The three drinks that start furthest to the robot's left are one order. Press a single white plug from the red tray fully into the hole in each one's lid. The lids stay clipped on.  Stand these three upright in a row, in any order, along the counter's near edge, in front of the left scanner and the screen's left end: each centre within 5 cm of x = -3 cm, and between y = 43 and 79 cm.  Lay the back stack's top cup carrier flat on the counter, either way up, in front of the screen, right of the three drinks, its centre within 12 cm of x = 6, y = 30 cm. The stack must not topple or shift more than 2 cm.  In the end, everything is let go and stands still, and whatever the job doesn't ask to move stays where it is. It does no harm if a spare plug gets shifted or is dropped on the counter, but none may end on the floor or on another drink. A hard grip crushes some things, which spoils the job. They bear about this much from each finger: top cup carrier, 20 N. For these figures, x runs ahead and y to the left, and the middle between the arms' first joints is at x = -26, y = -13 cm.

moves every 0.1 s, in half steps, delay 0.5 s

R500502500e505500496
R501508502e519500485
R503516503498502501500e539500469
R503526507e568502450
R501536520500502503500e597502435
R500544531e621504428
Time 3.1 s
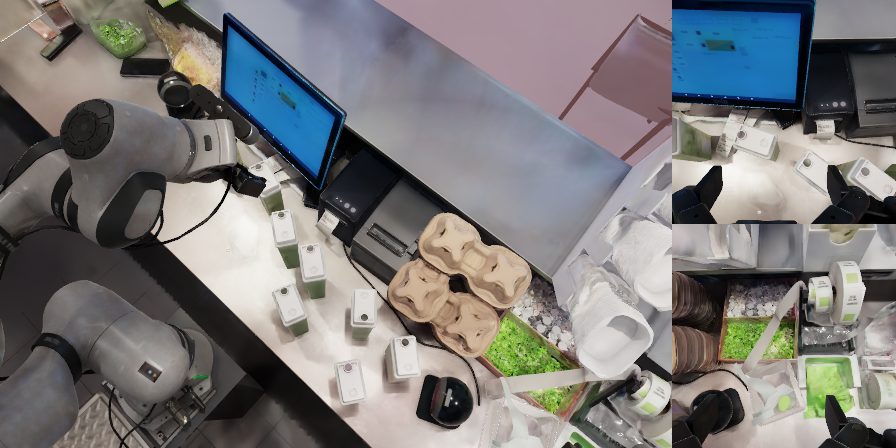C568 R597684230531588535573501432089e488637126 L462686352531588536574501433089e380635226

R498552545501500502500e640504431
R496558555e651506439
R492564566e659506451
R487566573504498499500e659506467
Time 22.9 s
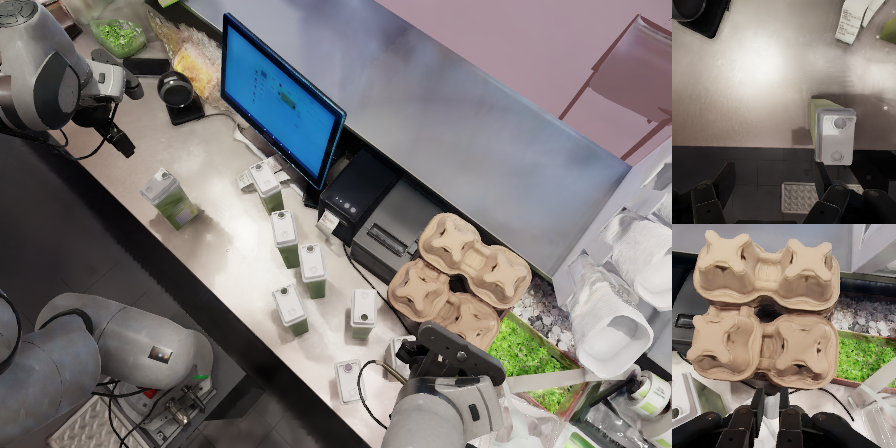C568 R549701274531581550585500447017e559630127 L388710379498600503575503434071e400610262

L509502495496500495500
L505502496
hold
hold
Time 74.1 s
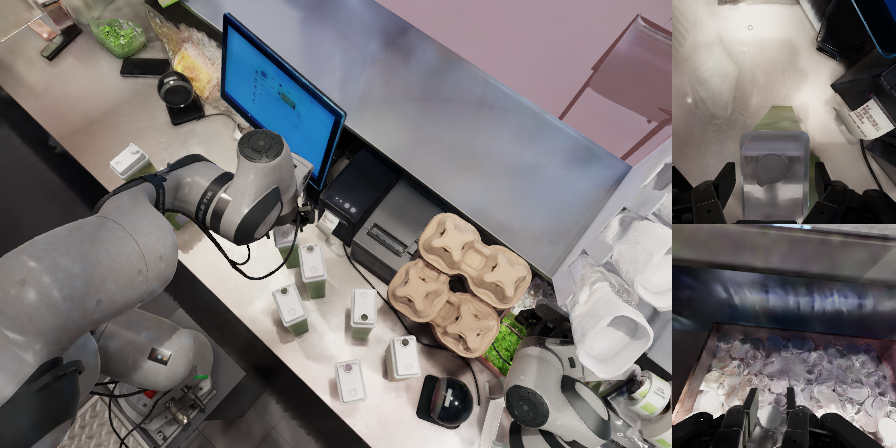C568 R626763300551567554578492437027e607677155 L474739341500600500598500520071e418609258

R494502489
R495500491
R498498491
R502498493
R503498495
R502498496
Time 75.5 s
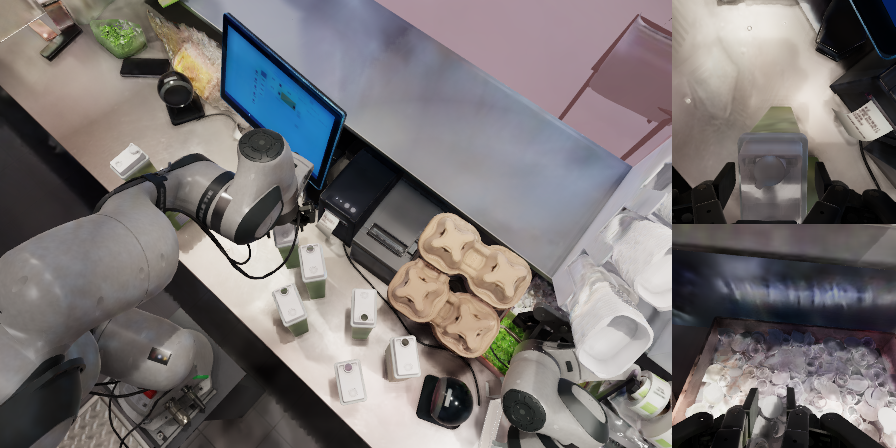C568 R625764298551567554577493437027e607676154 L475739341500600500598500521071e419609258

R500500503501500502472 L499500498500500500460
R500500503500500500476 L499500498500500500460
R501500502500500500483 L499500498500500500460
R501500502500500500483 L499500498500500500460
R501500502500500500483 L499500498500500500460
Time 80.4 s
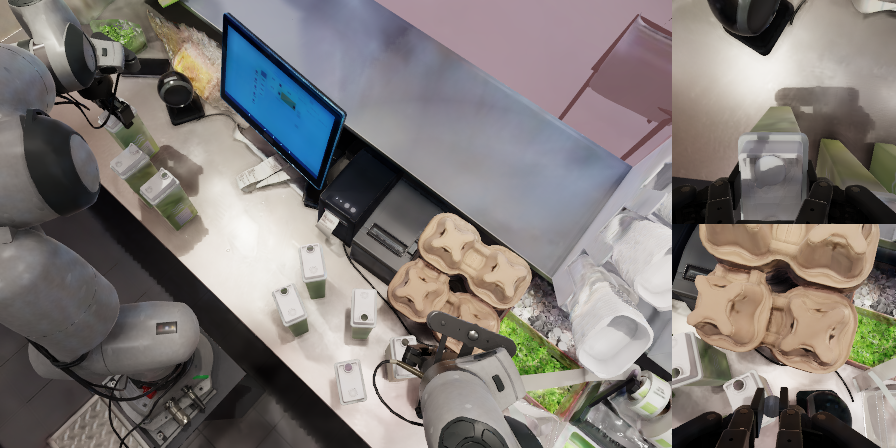C568 R546706274513592537594501465017e587644140 L372732410500600500581500441053e407614307

R398492613505452496490 L482526494504506502490
R396492610507456497490 L480520498504504502490
R392494608510460497490 L478516502505504503490
R389494605513462497490 L477514503505504503490
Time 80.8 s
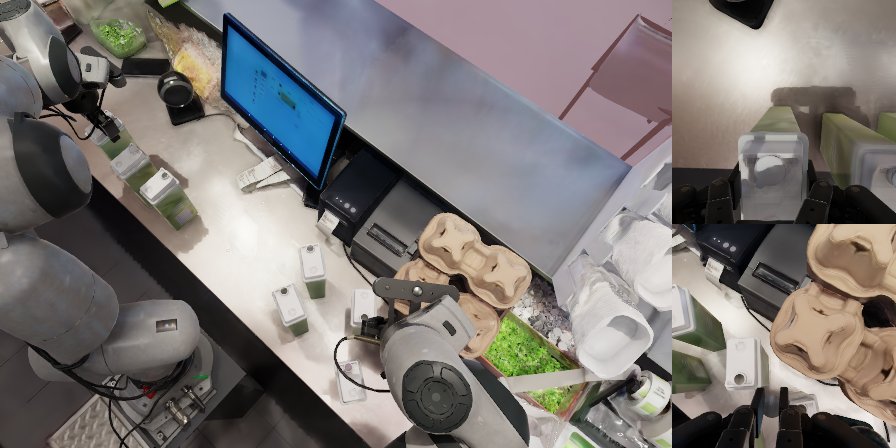C568 R528706288501593538600502491017e591638162 L366735402501600498576498436053e406613305

R387496602516468497490e450490620 L477512503503504503490
R386498600517472499490e447496615 L477508503
R382500596518474501490 L478508505
R381502594518478503490 L478506505503504503490
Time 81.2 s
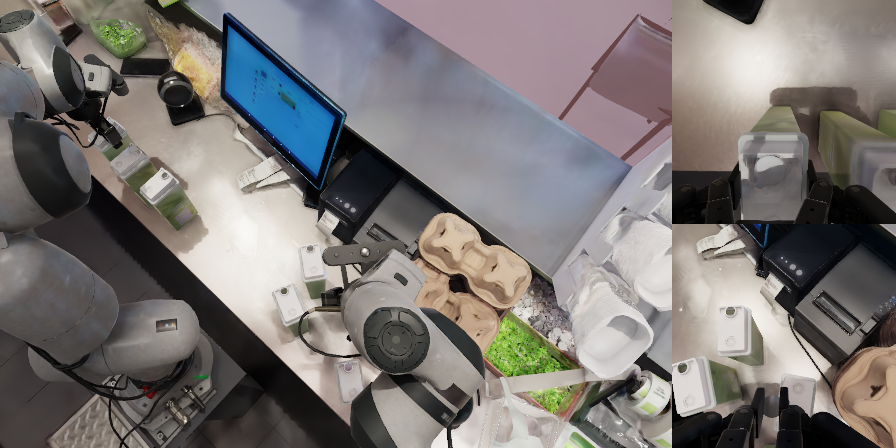C568 R507706305491591539599504515017e587633185 L367738400501600498576498435053e406613305

R381502594518482503490 L478506505503504503490
R381502594518484503490 L478506505
R378502594518486503490 L481504502
R378502594519486505490 L488502502
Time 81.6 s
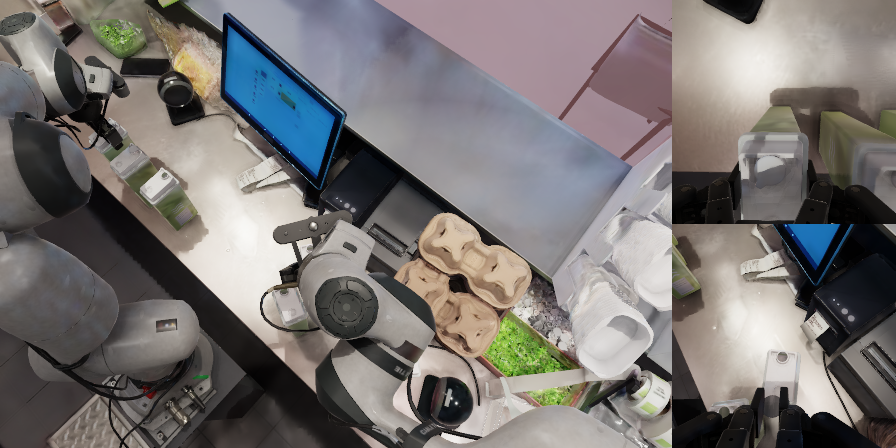C568 R490707316484588544596503529017e580632200 L367739400501600499576498435053e406613305

R379504592519486505490 L494500502501500502518
R382506593518486506490 L500498503501500502518
R382510590515486506490 L500500503500500500518
R382516590513486507490 L502500499500500500513
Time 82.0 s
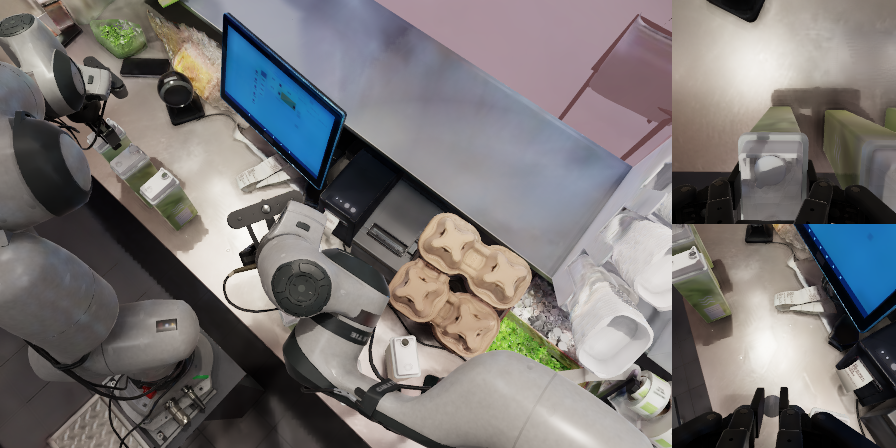C568 R467708329476583551591502540017e569633218 L365739401501600500575499434053e406613305

R383528587512486508490 L504502492
R386540585510486510490 L505500491
R396552579506488508490 L504488489
R407560575503490507490 L504476489
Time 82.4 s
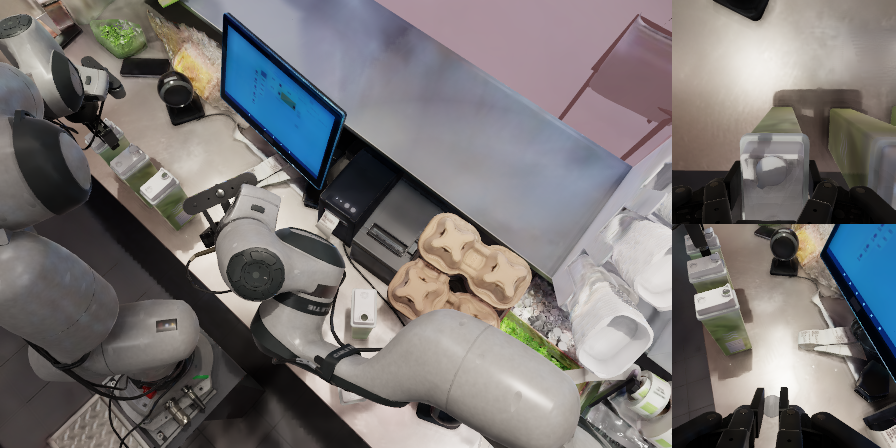C568 R448707341470576557588499547017e557637230 L364739402500600501575501433067e405614306

R420562567502492506490 L504454489
R429564562503492503490 L506436488
R444562555504492502490 L504416486
R455558549503492500490 L503404485
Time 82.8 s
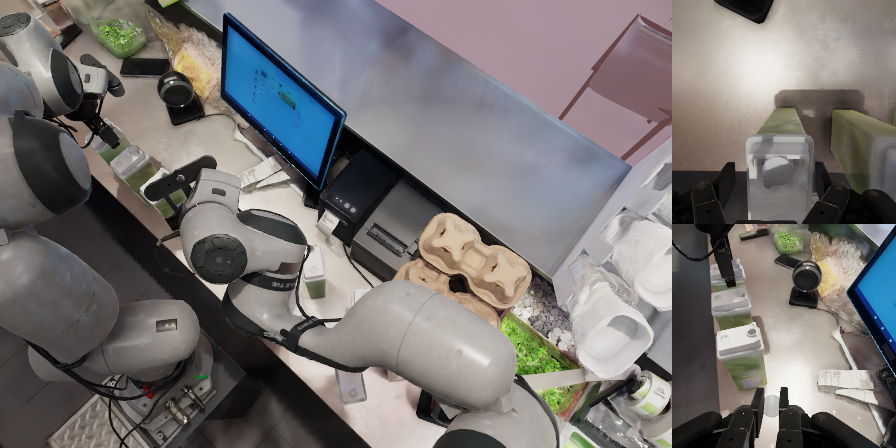C568 R432707350465571561585497553017e546644239 L363738402500600501575501433071e405613305

R467554542502492499490 L502406483493500501500
R476550534500494497490 L503412482494500502500
R486546527 L502432483494498502500
R492542522 L502446483494498502500
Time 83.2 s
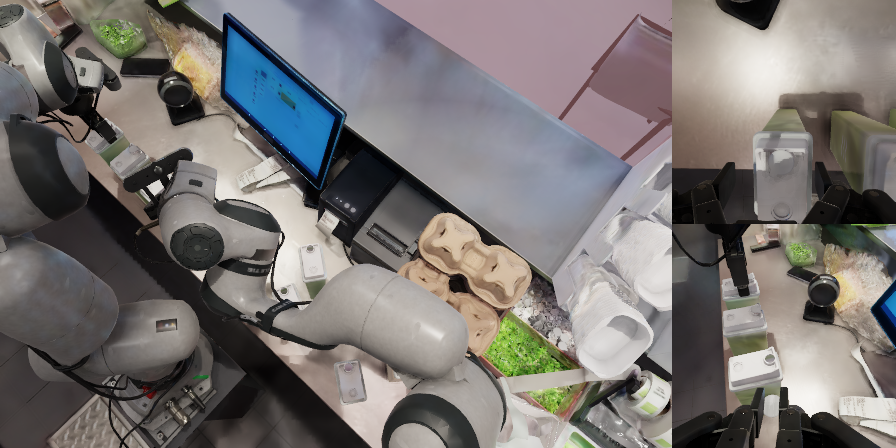C568 R419711357461568562584499555017e537653247 L364732403500600502575501433071e406612303

R499540518 L503468485494498502500
R504538515 L503480485494498502500
R507538512 L503492485493496501500
R507540512499496496490 L503498485493496501500
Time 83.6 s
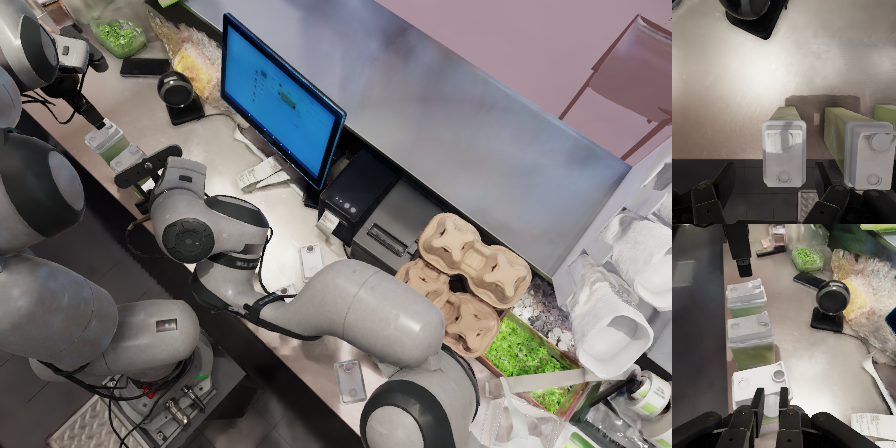C568 R413714361459567562583499556017e531659250 L364718403501600503574501433071e407611297

R508540509499496496490 L501500486494496502500
R505536509 L503502487494496502500
R501524504 L503502487494496502500
R498510504 L503502487494496502500
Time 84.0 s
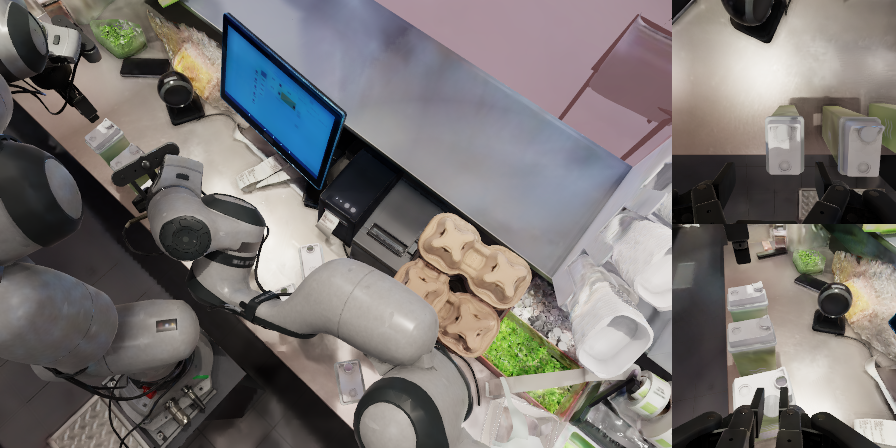C568 R412714362458566562583499556017e530661251 L364712403501600503574501432071e407610294

L502500490494498502500
R500492500 L502500493
R502492499
R503494497
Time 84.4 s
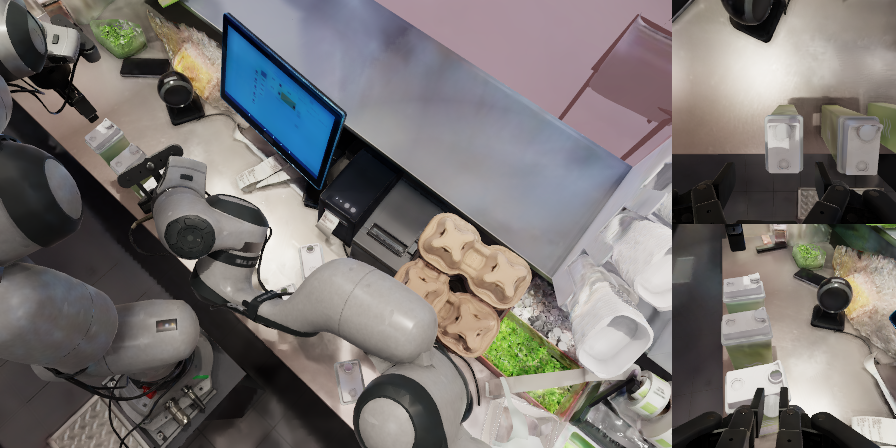C568 R413719363459567561582498557017e530663251 L364712402501600502574501433071e407610294

R503496497
R503496497
R503496497
R503496497
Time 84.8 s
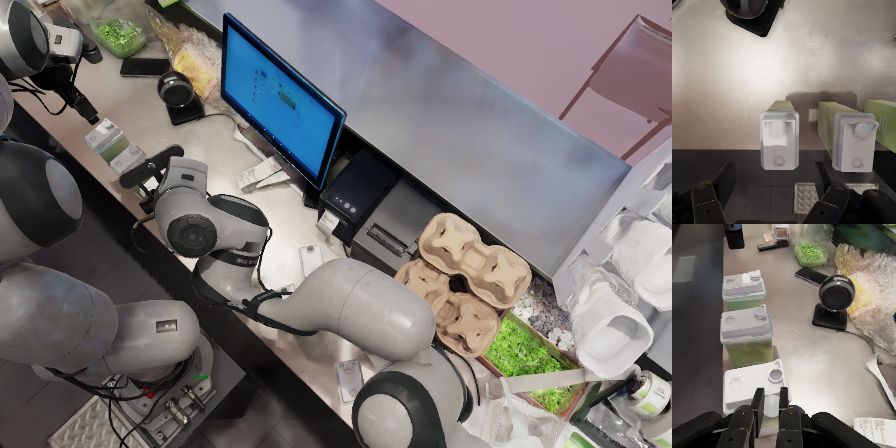C568 R412720364458567561582498558017e529664252 L364712401500600500574500433071e407610294

R503496497
R503498497
R503498497
R502500496
R502502496
R502504496
R502504496
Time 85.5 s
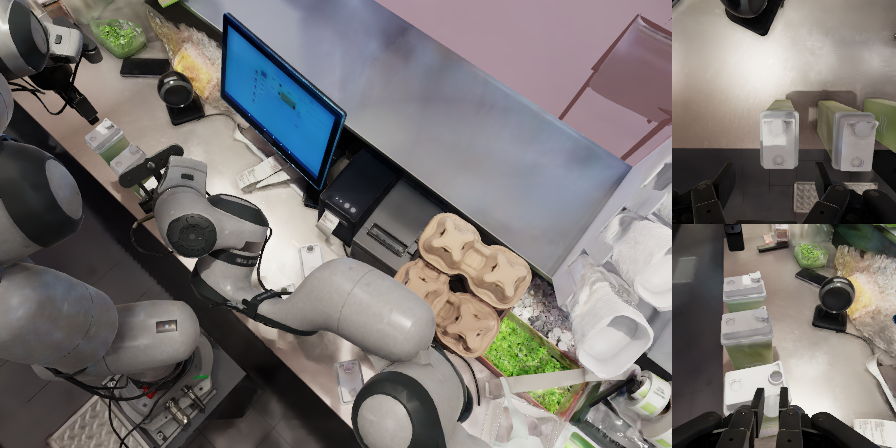C568 R412719364458567561582498558017e529664252 L364712401500600500575500433071e407610294

R502504496
R503502497
R503502497
R504502499
R504500499
hold
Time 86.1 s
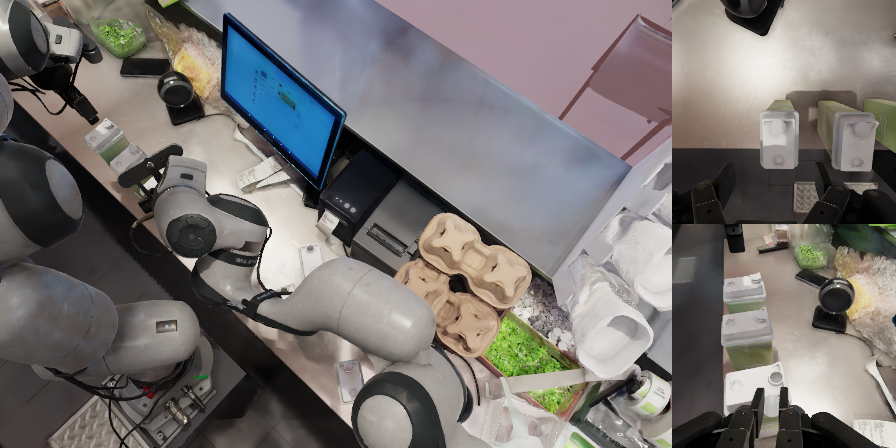C568 R412719364458567561581498558017e529664252 L364712401500600500575500433071e407610294

hold
hold
hold
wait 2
R500502503
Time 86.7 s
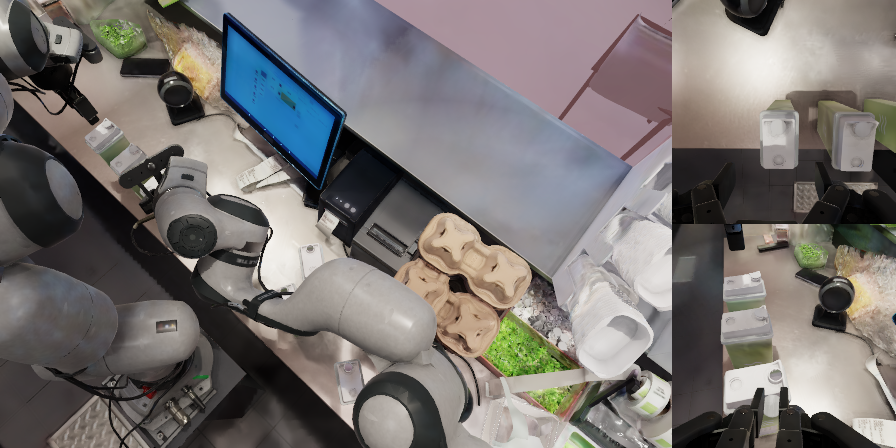C568 R413719364458567561581498558017e530664252 L364712401500600500575500433071e407610294

R497502505
R490502513
R485502523
R476502534
R467504545
R459512551
R456524554
R462534546
R470542540
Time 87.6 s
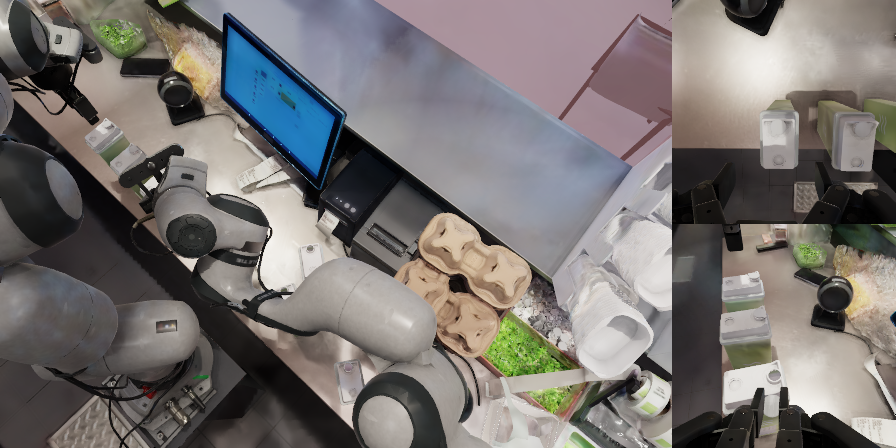C568 R413719364459567562582498557017e529664252 L364712401500600500575500433071e407610294

R481542531
R487536526
R490528523
R492522519
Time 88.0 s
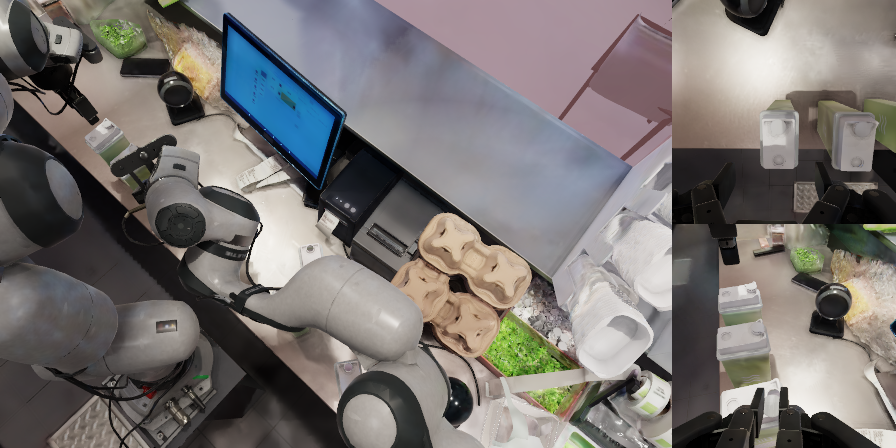C568 R409717369460567562583498556017e524666252 L364712401500600500575500433071e407610294

R490518516
R490518513
R490518513
R492516512
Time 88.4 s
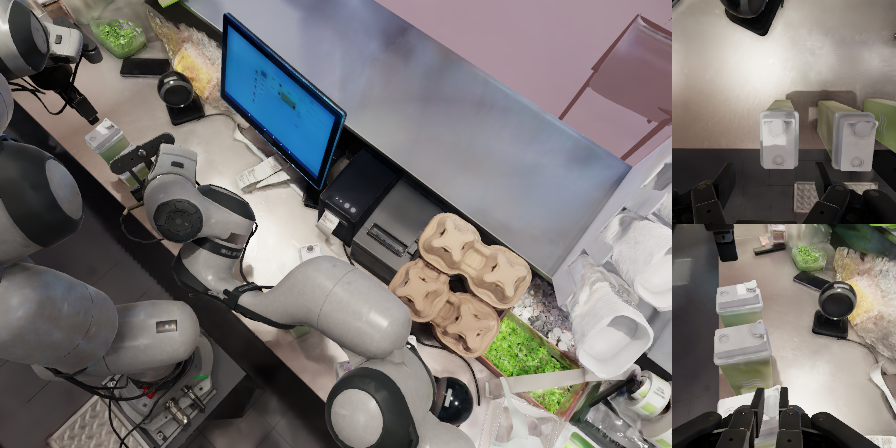C568 R407721371459567562583499556017e520671253 L364712401500600500574500433071e407610294

R494512512
R498504510
R501498507
R503494503
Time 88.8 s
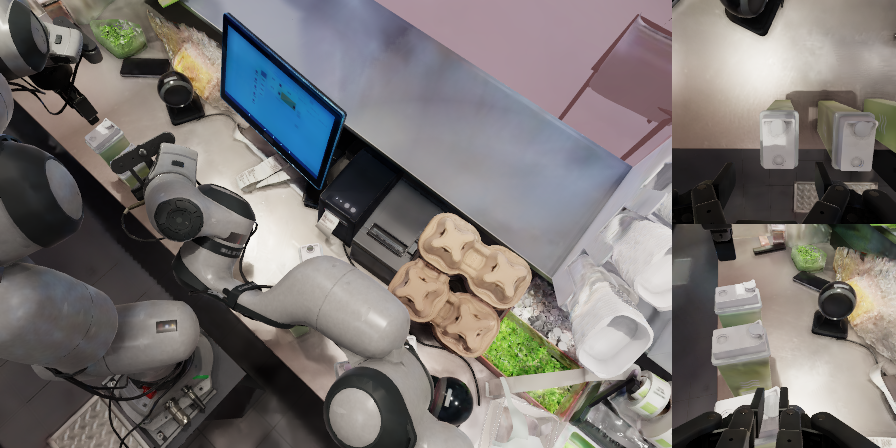C568 R407721372459567561582498557017e519672253 L364712401500600500574500433071e407610294

R502494499
R500494497
R499496496
R499496496
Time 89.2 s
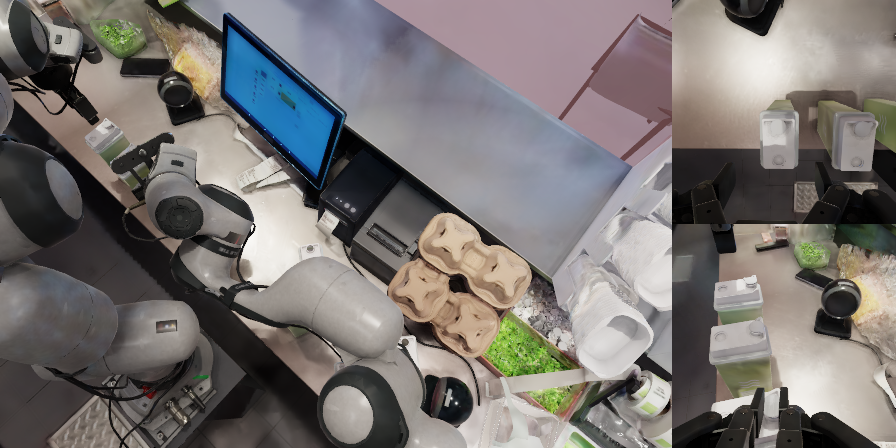C568 R406724373459568561582498558017e518674254 L364712401500600500574500433071e407610294

R499496496
R499496496
R500498497
R502498496
R502500496
R502500496
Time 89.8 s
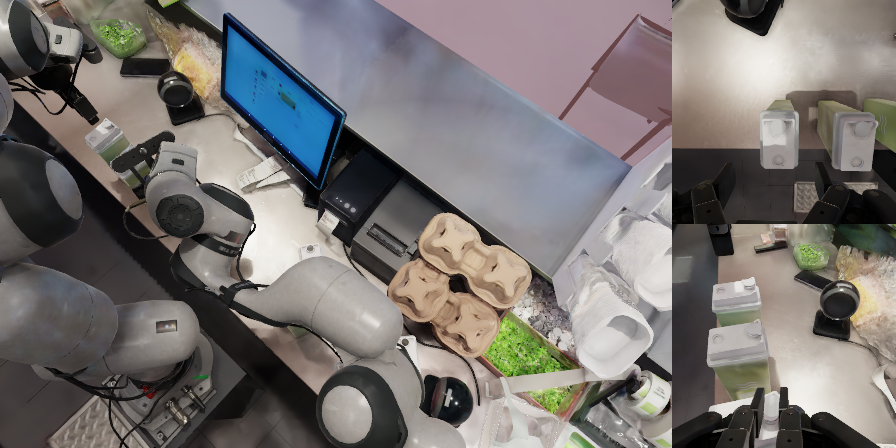C568 R406723374459567561582498558017e517675254 L364712401500600500574500433071e407610294

R502500496
R503498497
R504498499
R504498499
R504500499
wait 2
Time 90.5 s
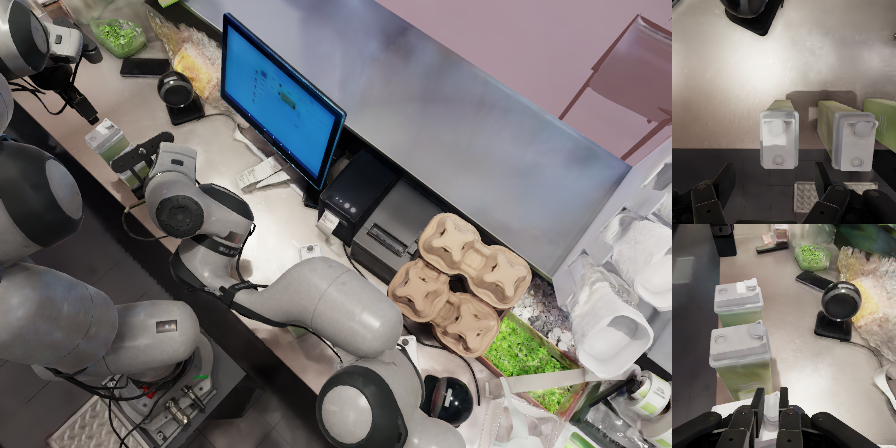C568 R406723373458567561582498558017e517674254 L364712401500600500574500433071e407610294

hold
hold
hold
hold
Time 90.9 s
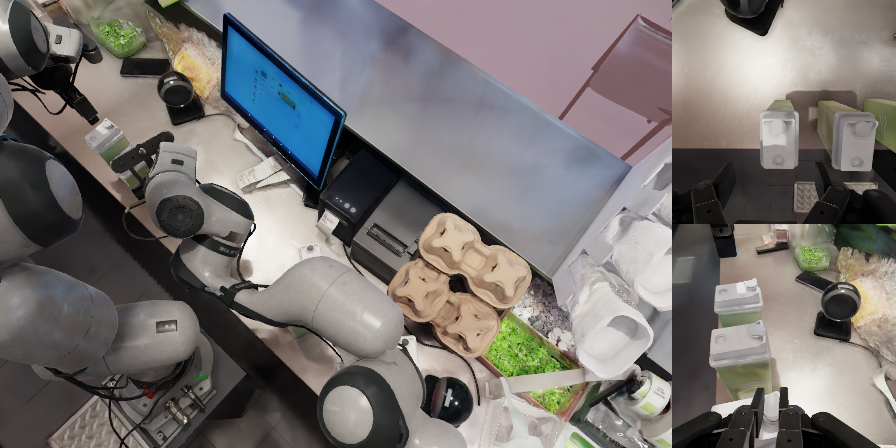C568 R406723373458567561581498558017e518674254 L364712401500600500574500433071e407610294

R500502500
R500504500
R500508500
R501512502
R501516502
R500518503
R500518503
R497518503
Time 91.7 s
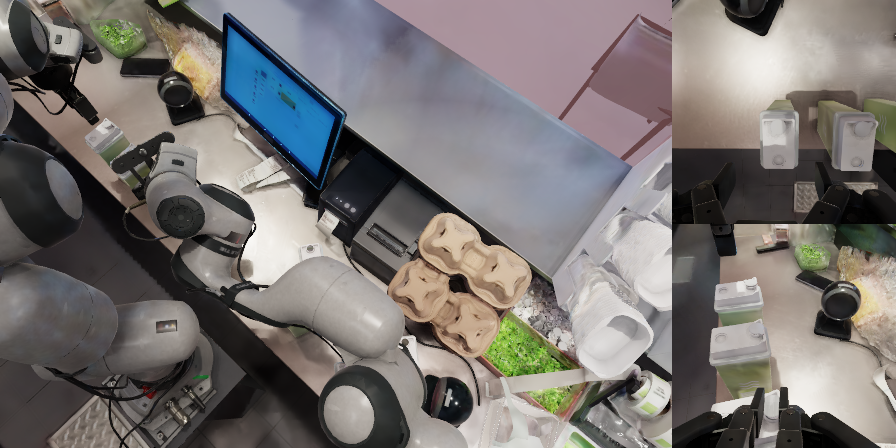C568 R406723373458567561582498558017e518674254 L364712401500600500574500433071e407610294

R497518503
R495516504
R497516503
R497516503
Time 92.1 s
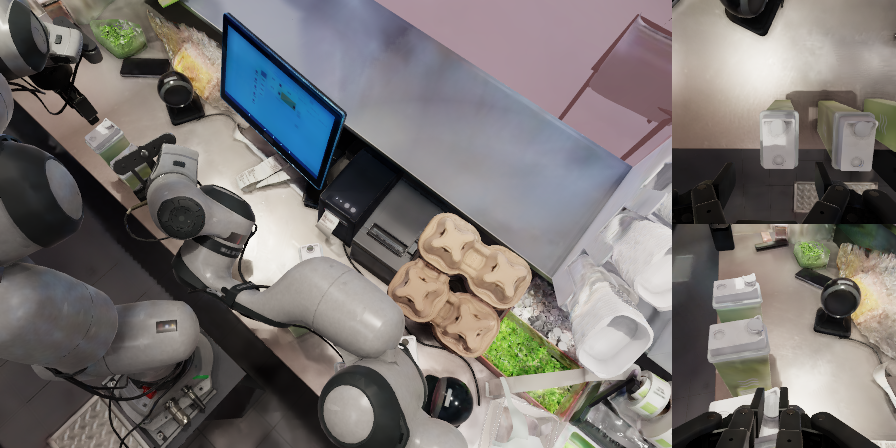C568 R407725373459568561582498558017e518674254 L364712401500600500574500433071e407610294

R497516503
R497516503
R497516503
R497516503
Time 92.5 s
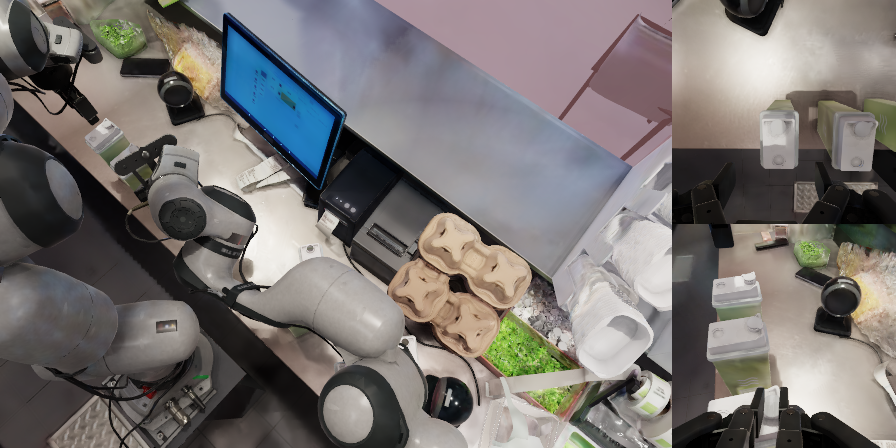C568 R407725373459568561582498558017e518674254 L364712401500600500574500433071e407610294

R495512504
R495508504
R497508503
R497508503
R497508503
R498508501
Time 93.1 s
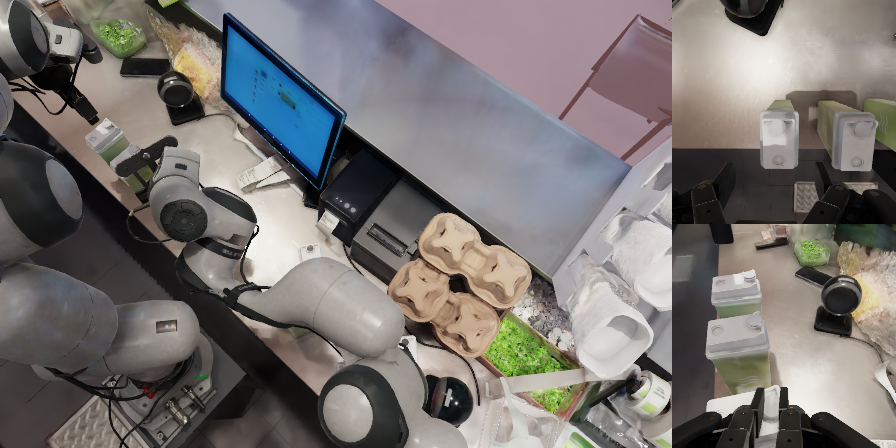C568 R407726373458567561582498558017e518675254 L364712401500600500574500433071e407610294

R498506501
R500506500
R500506500
R500502500497500500514
